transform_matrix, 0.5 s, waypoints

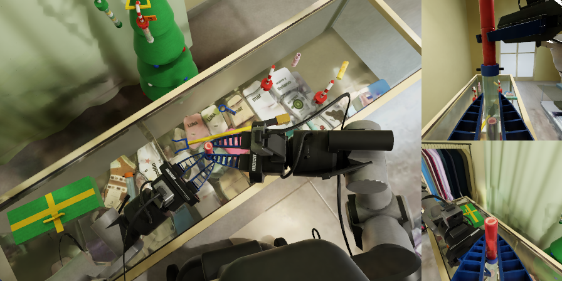R 318 -4 306, 33 91 -25, 94 -34 0, 15. L 318 2 217, 41 -90 17, -91 -42 0, 22. Camera 186 31 910, 25 -6 -97, -25 -97 0
right matrix: 0.086 0.940 0.330 0.318 0.234 -0.341 0.910 -0.004 0.969 -0.001 -0.249 0.306; gripper: 0.015
left matrix: -0.072 -0.909 0.411 0.318 0.154 -0.417 -0.896 0.002 0.985 -0.002 0.170 0.217; gripper: 0.022

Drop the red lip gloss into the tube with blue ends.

right matrix: 0.086 0.940 0.330 0.318 0.233 -0.341 0.911 -0.003 0.969 -0.001 -0.248 0.303; gripper: 0.000
left matrix: -0.072 -0.909 0.411 0.318 0.155 -0.417 -0.896 0.002 0.985 -0.001 0.171 0.217; gripper: 0.000
